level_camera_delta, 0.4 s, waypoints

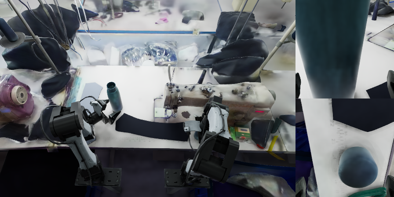R 271 854 319, -1 100 -5, 2 5 100, 88. L -187 846 476, 73 14 67, 68 -5 -73, 98. Camera 915, 0 85 53, 100 0 0

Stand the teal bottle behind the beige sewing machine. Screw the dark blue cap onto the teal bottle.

R507513521507500498501 L504497514502497502500
